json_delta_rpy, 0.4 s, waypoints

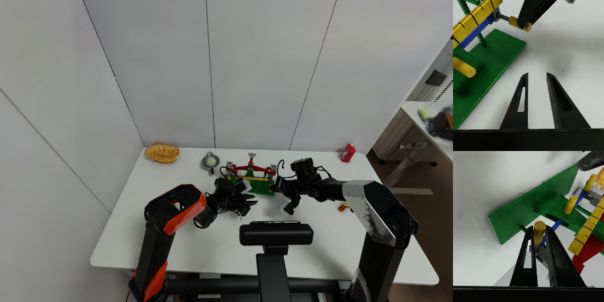R 358 -86 75, 36 65 -67, 5 71 71, 11. L 305 -7 63, 39 -83 -39, -90 -43 0, 21. Camera -125 74 773, 70 4 -71, 5 -100 -1

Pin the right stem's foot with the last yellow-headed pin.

{"right": {"position": {"x": 6.9, "y": -0.4, "z": -0.8}, "rotation": {"roll": -0.1, "pitch": 0.3, "yaw": -0.4}, "grip": 0.00}, "left": {"position": {"x": -0.1, "y": 0.0, "z": -0.1}, "grip": 0.23}}
